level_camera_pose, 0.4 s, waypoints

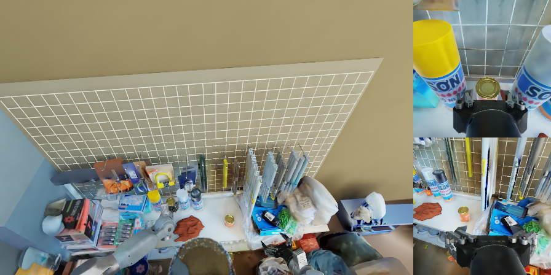R 275 1085 384, -29 56 77, 93 -1 36, 104. L -266 1227 645, -8 64 76, 99 0 11, 66. Camera 1283, -2 71 70, 100 3 0
R569771346471556577593499536104 L433807411492564576599500511066

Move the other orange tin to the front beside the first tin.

L433807411491564576599500511025
